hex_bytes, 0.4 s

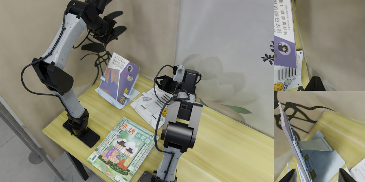R 107 725 686, -60 32 74, 67 70 24, 40. L -100 543 780, 41 79 46, 52 -62 59, 0. Camera 896, 0 76 65, 100 0 0

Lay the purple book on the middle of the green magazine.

89C6CE99C9B573F65C95B800800800800800800FFF
